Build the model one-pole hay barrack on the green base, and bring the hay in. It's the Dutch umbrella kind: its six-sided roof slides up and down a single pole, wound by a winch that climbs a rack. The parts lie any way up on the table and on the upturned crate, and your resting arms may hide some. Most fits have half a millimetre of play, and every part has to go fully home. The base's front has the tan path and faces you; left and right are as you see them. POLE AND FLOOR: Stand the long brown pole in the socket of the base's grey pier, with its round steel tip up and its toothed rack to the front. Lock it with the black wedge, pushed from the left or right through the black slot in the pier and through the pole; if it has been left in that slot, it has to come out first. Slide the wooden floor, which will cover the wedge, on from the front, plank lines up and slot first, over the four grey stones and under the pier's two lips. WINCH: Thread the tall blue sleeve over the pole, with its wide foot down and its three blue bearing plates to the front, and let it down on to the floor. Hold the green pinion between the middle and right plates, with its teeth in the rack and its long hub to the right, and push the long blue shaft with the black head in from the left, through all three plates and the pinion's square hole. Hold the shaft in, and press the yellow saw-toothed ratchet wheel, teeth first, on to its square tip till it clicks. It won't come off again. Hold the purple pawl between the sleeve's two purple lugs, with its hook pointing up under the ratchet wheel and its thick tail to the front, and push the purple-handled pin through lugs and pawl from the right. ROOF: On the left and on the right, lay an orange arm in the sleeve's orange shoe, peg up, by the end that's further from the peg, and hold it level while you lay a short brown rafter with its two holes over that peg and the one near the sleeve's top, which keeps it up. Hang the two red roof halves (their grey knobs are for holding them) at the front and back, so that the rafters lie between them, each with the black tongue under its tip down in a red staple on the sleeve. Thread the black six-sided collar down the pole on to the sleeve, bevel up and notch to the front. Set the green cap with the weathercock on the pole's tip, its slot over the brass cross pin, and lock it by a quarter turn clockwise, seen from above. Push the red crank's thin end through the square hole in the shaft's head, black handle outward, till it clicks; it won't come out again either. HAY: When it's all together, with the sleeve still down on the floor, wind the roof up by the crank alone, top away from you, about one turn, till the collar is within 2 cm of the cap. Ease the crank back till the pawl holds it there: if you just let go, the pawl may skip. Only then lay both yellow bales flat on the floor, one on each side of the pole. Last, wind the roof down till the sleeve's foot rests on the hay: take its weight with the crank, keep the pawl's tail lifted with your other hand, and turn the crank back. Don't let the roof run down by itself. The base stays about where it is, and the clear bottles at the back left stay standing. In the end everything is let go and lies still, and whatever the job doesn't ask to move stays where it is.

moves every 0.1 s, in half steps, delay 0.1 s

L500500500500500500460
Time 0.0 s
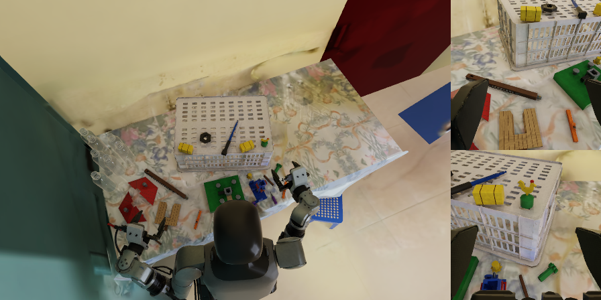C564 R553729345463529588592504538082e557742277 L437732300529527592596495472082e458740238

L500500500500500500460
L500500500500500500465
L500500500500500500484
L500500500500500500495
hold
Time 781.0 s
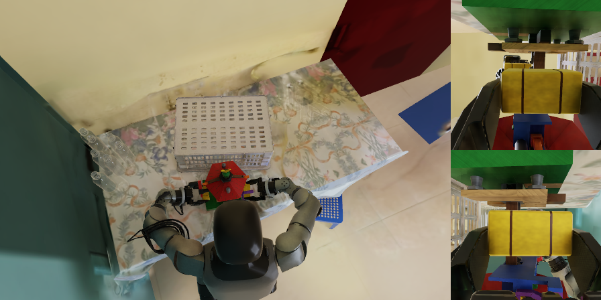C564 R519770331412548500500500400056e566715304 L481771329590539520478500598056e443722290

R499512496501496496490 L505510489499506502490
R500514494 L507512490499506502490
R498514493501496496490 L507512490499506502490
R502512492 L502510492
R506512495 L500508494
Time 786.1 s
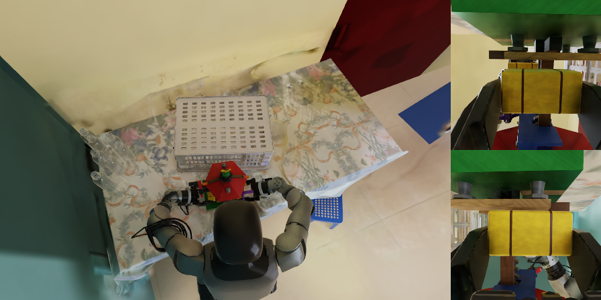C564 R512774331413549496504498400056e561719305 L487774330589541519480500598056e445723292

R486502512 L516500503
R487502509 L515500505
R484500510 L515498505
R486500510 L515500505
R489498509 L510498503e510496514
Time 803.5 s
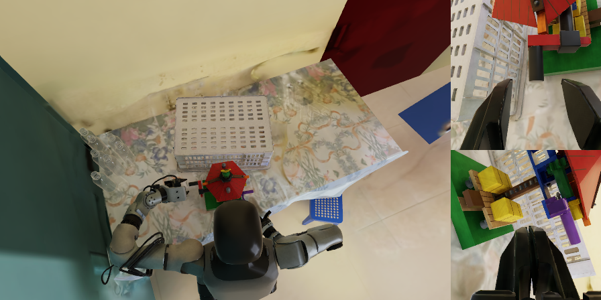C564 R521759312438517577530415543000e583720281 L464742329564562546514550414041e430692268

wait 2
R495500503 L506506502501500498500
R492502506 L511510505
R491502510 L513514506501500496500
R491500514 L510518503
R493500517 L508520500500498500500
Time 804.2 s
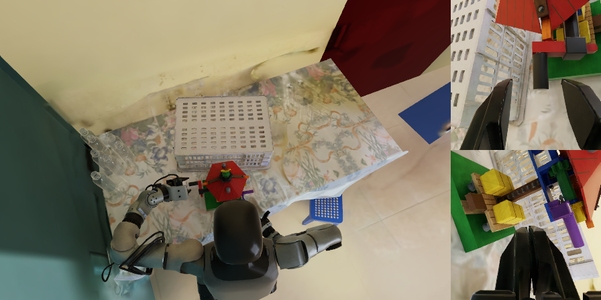C564 R520760312438517576530415544000e582721282 L466743331565559547515551415041e430693269

R493500515 L508518500
R493500515502500501500 L506518500
R493500515 L508516500
R493500515 L507516498
R493500515 L504516499
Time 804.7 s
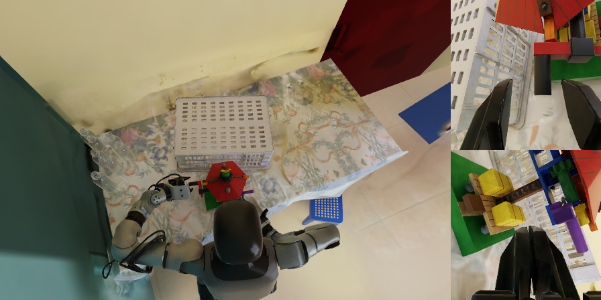C564 R518760314438518576530415544000e581722283 L467745332565559549516552416041e430694271

R493500515 L507514498
R494498513 L505514497
R494498513 L503514497
R493498515 L507514498
R491498514 L506514500
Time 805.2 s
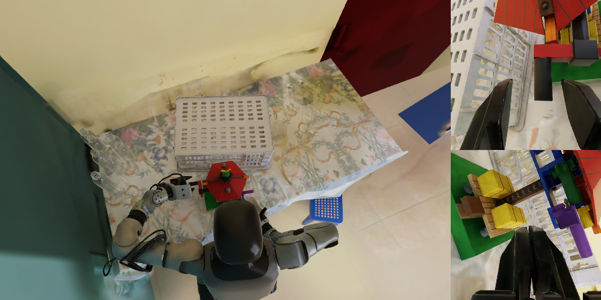C564 R517761315437518576530416544000e581723283 L469746333565559549516552416041e430695272

R491498514 L506514500
R493498517504502501500 L506514500
R495498517 L506514500
R495498515 L504514499
R496496511 L501512496
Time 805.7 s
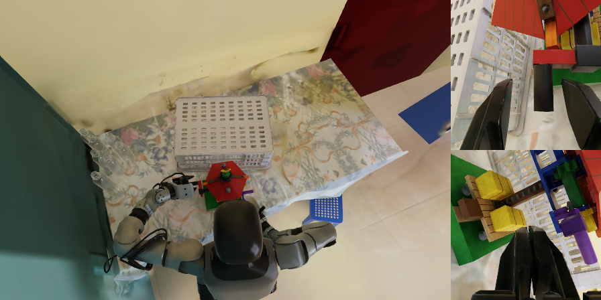C564 R516761317438517576531416544000e580724284 L470747334565559548516551416041e430696274

R497496510 L499510496
R498496508 L500508494
R498496508 L500508494
R498496508 L497508495
R498496508 L497508495
R498496508 L499508496
R498496506 L500508494
R499498504 L500508494
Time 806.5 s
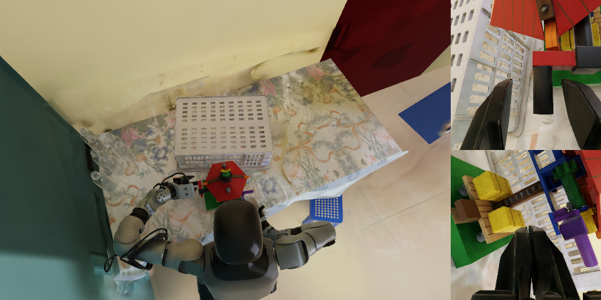C564 R515761318438516577531415543000e579724284 L471747334565559548516551416041e430696274

L500508494
L497508495
L497508495
L499506496
L501504496
L499504496
L499504497
L499504497
L499504497
L499504497
L499504496
L501504496
L499504496
L499504497
L499504497498500499460
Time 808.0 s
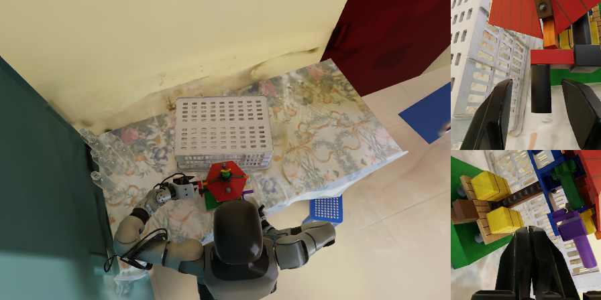C564 R515761318438516577531415543000e579724284 L470748334565559548516551415041e430696274

L499504497498500499460
L501504496498500499475
L501504496498500499487
L501504496498500499487
L499504497500500500487
L501504498
L501504498
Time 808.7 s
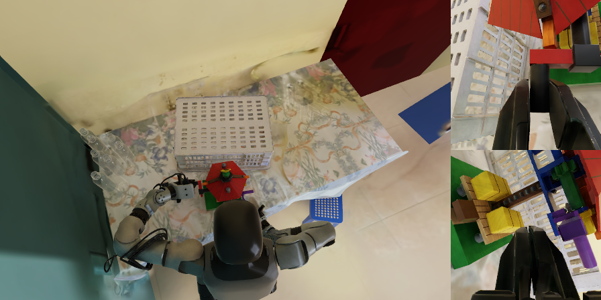C564 R515761318438516577531415543000e579724284 L470748334565559548516551415014e430696274

L501504498
L501504496
L501504496
L501504496
L499504497
L499504497
L499504497
L499504497
L501504498
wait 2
R500498500 L501506498
R500496500 L500508500
R500494500 L499512502
R500492500 L499514502
R502492501 L501514498498500499490
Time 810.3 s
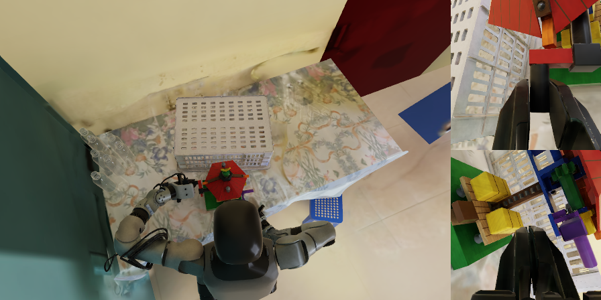C564 R515760318438516577531415543000e579724284 L470749334565558549517552416015e430697274

R502492501 L501514498
R502494501 L501512496
R502494501 L501510496
R502490501 L501508496
R500488500 L502508494
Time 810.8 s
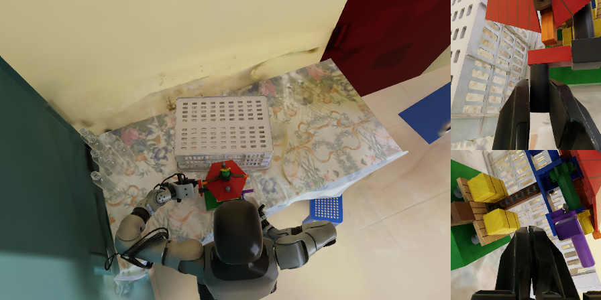C564 R515759318438516577531415543000e580723285 L470750335565558549517552416015e430697275

R500486500 L502508494
R500488500 L502508494
R502488501 L501508496
R500488500 L502508494
R503488499 L502508494
